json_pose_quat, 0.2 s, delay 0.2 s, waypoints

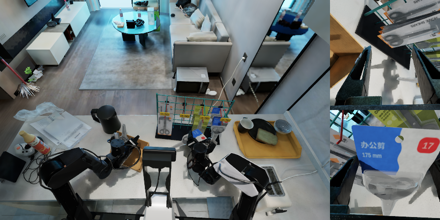R 386 -168 274, 94 -3 -34, -27 -69 -68, 84. L 368 154 258, 86 -28 -42, 18 -61 77, 47. Camera -43 -19 1051, 62 2 -79, 6 -100 1
{"right": {"position": [0.386, -0.168, 0.274], "rotation": [0.216, -0.748, 0.332, -0.533], "gripper": 0.084}, "left": {"position": [0.368, 0.154, 0.258], "rotation": [0.331, 0.792, 0.288, 0.424], "gripper": 0.047}}

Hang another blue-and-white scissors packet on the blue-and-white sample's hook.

{"right": {"position": [0.393, -0.191, 0.282], "rotation": [0.175, -0.758, 0.282, -0.561], "gripper": 0.043}, "left": {"position": [0.372, 0.169, 0.253], "rotation": [0.288, 0.817, 0.227, 0.444], "gripper": 0.048}}
